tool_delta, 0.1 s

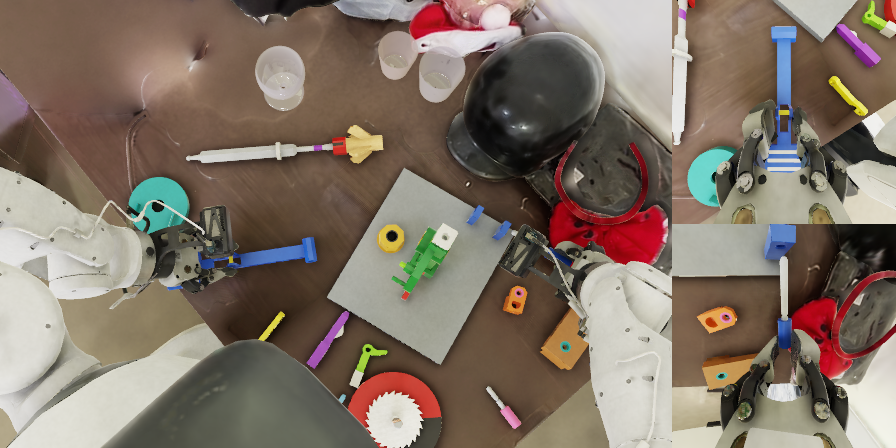R 344 1198 154, -8 93 36, 50 -27 82, 15. L -166 1209 158, 69 72 8, 16 -5 -99, 22. Camera 1264, 0 98 17, 100 0 0

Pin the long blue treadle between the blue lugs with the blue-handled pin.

R500500500500500500485 L524522498486497493478
